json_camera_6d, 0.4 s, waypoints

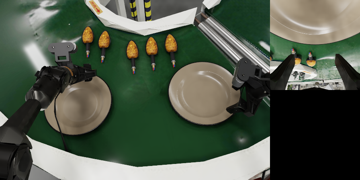R 293 26 828, -46 32 83, -37 77 -51, 79. L -198 -61 932, 3 -16 99, -100 7 4, 79. Camera 856, -10 -46 -88
{"right": {"position": [0.293, 0.026, 0.828], "rotation": [0.804, 0.546, 0.236, -0.374, 0.773, -0.512], "gripper": 0.079}, "left": {"position": [-0.198, -0.061, 0.932], "rotation": [0.077, 0.985, 0.153, -0.997, 0.071, 0.044], "gripper": 0.079}}

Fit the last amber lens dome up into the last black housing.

{"right": {"position": [0.302, 0.035, 0.831], "rotation": [0.792, 0.574, 0.208, -0.401, 0.746, -0.532], "gripper": 0.080}, "left": {"position": [-0.201, 0.039, 0.890], "rotation": [0.047, 0.992, 0.118, -0.998, 0.041, 0.051], "gripper": 0.080}}
